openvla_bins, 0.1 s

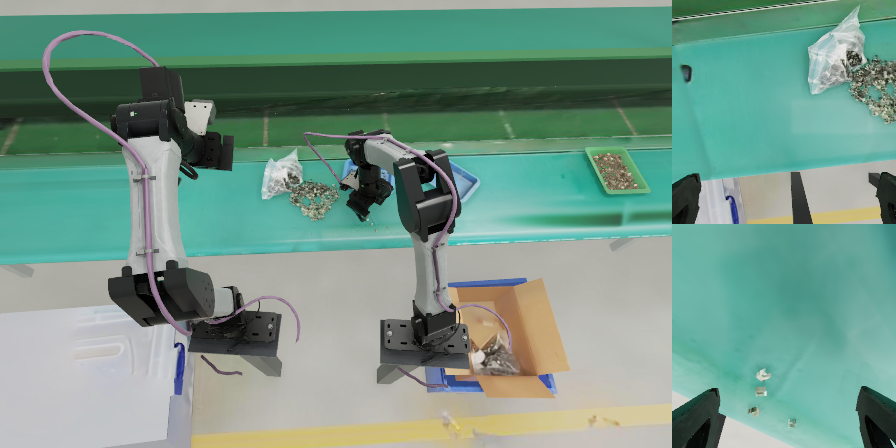R 98 -40 1007, 9 57 81, 67 -64 37, 70. L -269 -140 742, 0 0 100, 100 6 0, 90. Camera 894, 2 -48 -87

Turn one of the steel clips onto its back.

128 128 128 128 128 128 199 128 128 128 128 128 128 255
